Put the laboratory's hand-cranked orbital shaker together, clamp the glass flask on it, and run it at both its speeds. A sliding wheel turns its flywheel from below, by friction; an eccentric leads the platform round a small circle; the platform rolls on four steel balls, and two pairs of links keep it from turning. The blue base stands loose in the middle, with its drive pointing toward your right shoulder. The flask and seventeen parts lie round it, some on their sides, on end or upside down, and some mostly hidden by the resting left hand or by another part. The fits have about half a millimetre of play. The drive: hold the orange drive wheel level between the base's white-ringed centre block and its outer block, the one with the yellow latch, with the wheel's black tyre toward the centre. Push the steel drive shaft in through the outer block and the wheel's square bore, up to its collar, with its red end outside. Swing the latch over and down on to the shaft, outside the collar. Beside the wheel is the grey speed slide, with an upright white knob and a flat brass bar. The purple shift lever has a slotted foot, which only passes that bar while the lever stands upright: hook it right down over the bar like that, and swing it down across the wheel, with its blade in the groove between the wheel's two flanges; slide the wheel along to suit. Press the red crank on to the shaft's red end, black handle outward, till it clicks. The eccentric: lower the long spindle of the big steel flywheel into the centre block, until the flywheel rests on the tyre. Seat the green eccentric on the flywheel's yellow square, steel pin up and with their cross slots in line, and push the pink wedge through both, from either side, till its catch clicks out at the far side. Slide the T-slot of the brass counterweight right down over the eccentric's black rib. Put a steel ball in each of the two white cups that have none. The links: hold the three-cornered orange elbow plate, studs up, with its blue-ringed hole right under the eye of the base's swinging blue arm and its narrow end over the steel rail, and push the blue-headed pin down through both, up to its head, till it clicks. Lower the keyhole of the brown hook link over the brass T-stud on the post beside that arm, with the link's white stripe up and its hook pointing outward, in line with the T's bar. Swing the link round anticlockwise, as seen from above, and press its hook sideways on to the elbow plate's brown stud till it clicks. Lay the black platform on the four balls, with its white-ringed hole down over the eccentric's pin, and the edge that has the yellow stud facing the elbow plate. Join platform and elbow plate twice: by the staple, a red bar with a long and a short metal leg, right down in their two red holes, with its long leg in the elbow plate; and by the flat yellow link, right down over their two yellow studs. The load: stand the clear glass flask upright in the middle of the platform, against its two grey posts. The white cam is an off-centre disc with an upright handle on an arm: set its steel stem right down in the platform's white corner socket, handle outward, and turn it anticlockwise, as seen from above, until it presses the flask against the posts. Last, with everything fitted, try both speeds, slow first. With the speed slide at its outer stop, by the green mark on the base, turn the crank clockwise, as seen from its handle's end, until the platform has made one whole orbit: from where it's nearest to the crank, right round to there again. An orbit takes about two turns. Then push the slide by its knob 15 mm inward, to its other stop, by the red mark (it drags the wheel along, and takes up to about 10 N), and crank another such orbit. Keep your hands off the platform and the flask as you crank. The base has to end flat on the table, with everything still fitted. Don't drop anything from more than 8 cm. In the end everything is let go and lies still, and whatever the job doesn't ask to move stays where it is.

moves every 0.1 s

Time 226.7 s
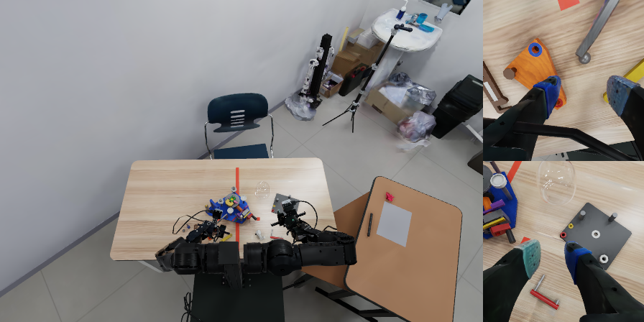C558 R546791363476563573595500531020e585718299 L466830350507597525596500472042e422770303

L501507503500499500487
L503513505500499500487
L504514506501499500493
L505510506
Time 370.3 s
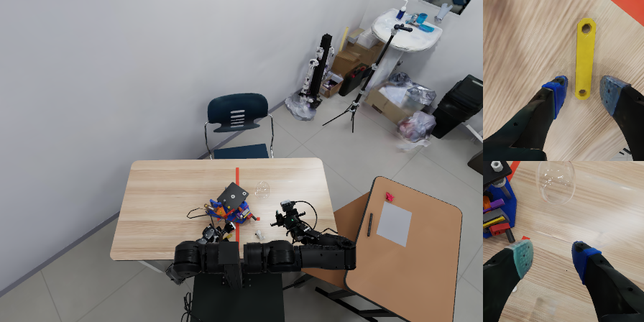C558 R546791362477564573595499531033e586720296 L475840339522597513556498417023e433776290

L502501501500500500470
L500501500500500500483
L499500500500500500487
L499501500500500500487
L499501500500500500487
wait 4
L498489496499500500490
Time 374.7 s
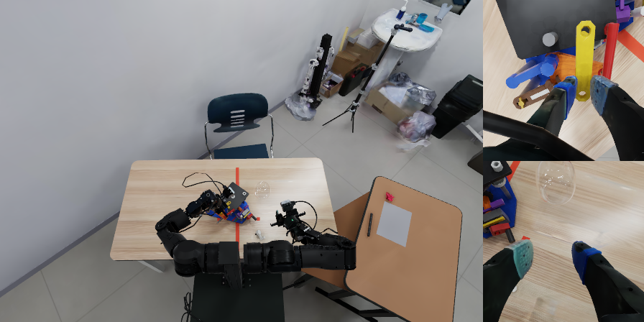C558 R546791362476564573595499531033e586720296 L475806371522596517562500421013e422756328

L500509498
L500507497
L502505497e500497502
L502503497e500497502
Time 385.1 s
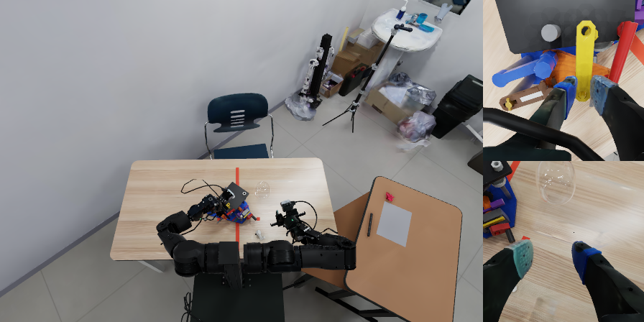C558 R546791362476564573595499531033e586720296 L475812371518596521571502429013e423757326

L496501495
L496501496
L497501497
L498500498
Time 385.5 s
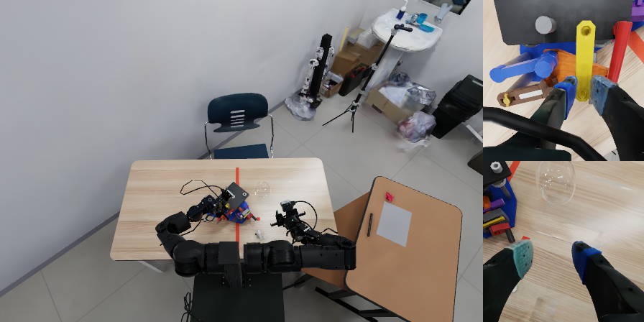C558 R546791362476564573595499531033e586720296 L474812370518596521571502430013e422757326

L498500498
L498500499
L498500499
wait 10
L500501500
L501501500499501499490
L501502500
L503502499
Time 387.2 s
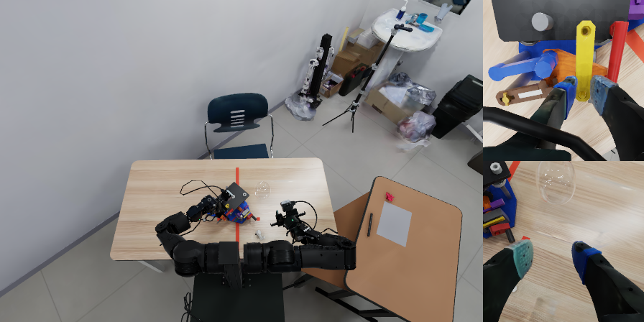C558 R546791362476564573595499531033e586720296 L474812369519596520571501430013e422757325

L503503499
L502502499
L502503500
L502503500
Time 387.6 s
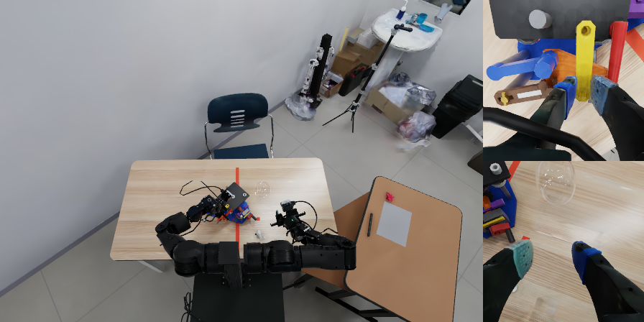C558 R546791362476564573595499531033e586720296 L473813369518596520571501430013e422758325

L502505500
L503505500
L503506500
L503506500
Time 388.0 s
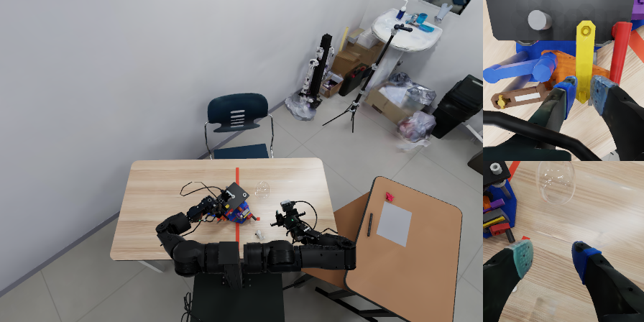C558 R546791362476564573595499531033e586720296 L474814369519596520572500430013e422758325

L502506499
L503506500
L502504500
L503502500
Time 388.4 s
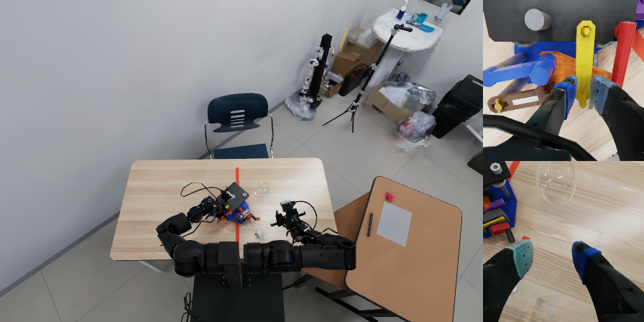C558 R546791362476564573595499531033e586720296 L474816369519596520572500430013e422759325

L502501499
L502501499
L502501500
L502501500
L502501499
L502501499
hold
L500500500
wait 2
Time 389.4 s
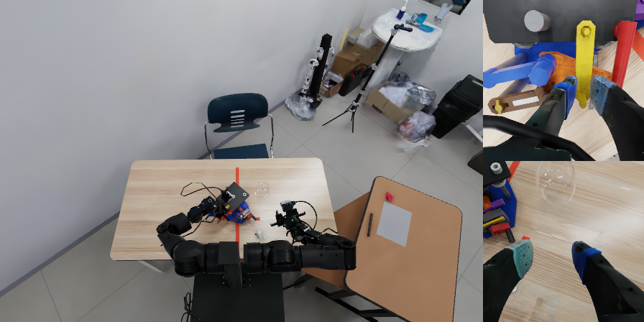C558 R546791362476564573595499531033e586720296 L474816369519596520571500430013e422759325

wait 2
L500500501501499500514
L501499500501499500508
L501499499500500500505
hold
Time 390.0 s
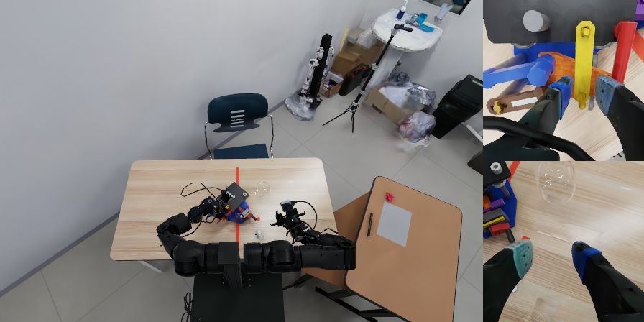C558 R546791362476564573595499531033e586721296 L474816369519596520571500430021e422759325

hold
hold
R496504514503497501528 L497489502
R492508528506495502528 L494479503501499500500
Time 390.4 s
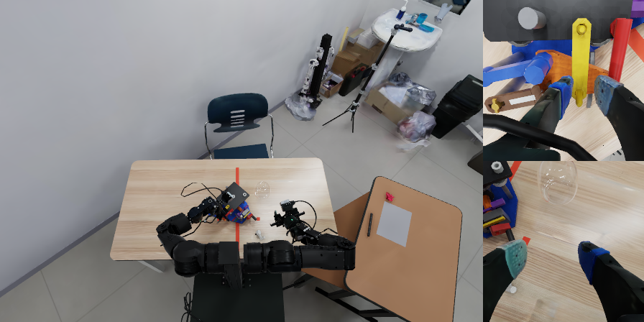C558 R544793365474563573594500534051e586724296 L474815368519596519571500429020e422758325

R492509537507495503517 L492472504503499500500
R497505526505497502500 L493479505503498500500
R497507525504498501500 L490483500504497499500
R493511529503496501500 L487483494505495497500
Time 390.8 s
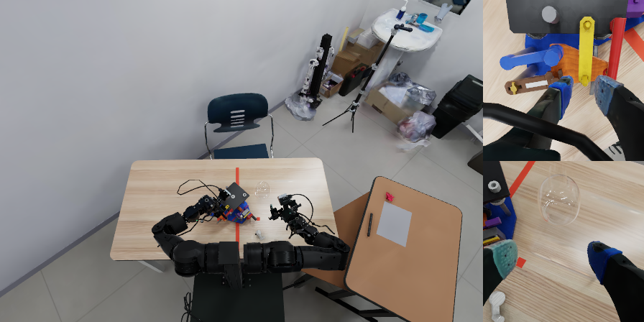C558 R542796375468557575592500539061e584737299 L471807369520595524573502431020e418755323

R491513533504496502500 L484482492505494496500
R493512534504497501500 L480486492506494495500
R491514534503497501500 L478486494507493495500
R490514535504497502500 L475488494507492496500
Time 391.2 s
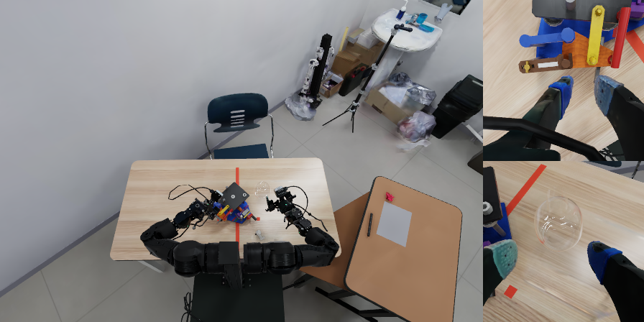C558 R537801389462552577590501544061e578750305 L465800366525590535578503437020e410751315

R489516533503498501500 L473489495507493496500
R489517531502499500500 L472491495507493496500
R487516531502499501500e473523522 L470491495507492496500
R493510519e482515513 L467491494508491495500
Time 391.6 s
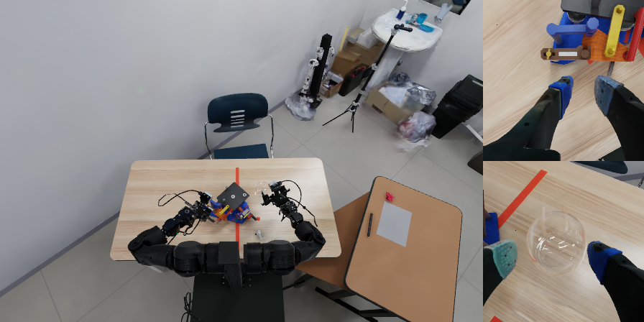C558 R532808399459550576588501547061e570758313 L456795366529583548584503446020e403743305

R498504508 L465493494509490495500
R503499503 L471497493506493498500
R502498502 L476499493504494499500
R501498501 L480497496505494497500
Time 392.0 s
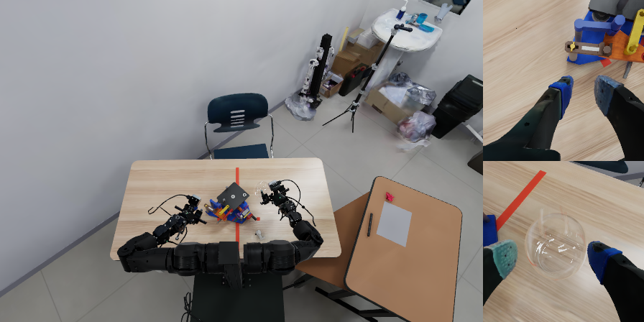C558 R532809400460550576589501546061e568760314 L447793365528575560589503454020e400733297

R500498501 L481498496505494497500
L484499496504495498500
L490501496
L492500497501497499500
